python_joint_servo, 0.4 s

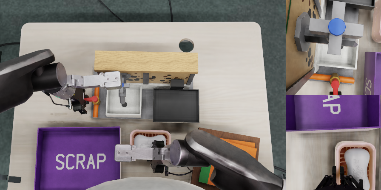R joints 14 35 -62 -112 -19 56 48, 224 -26 55, 5 34 -94, 100 -5 3, 8. L joints -77 38 119 -82 -41 31 -32, 396 171 59, 3 -21 -98, -100 -9 -1, 10. Camera 145 -1 1092, 25 0 -97, -1 -100 0
right.servo_j([0.252, 0.607, -1.074, -1.953, -0.323, 0.983, 0.830])
right.gripper.move(0.008)
left.servo_j([-1.347, 0.672, 2.068, -1.439, -0.723, 0.538, -0.551])
left.gripper.move(0.010)

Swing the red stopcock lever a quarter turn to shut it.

right.servo_j([0.236, 0.592, -1.071, -1.912, -0.323, 0.946, 0.804])
right.gripper.move(0.000)
left.servo_j([-1.375, 0.644, 2.106, -1.402, -0.656, 0.454, -0.623])
left.gripper.move(0.000)
